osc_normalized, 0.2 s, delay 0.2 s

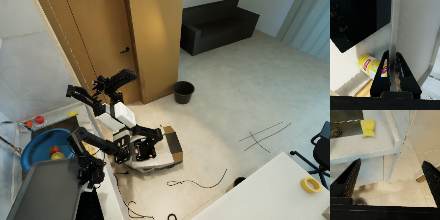R 139 -330 144, 90 0 -44, 1 -100 1, 93. L 171 569 219, 74 21 -64, 67 -10 74, 6. Camera -227 1002 1223, -18 -64 -75, -96 27 0

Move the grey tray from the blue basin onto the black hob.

[0.000, 0.000, 0.000, 0.000, 0.000, 0.000, -1.00, -0.059, 0.177, -0.028, -0.001, -0.002, 0.127, 1.00]
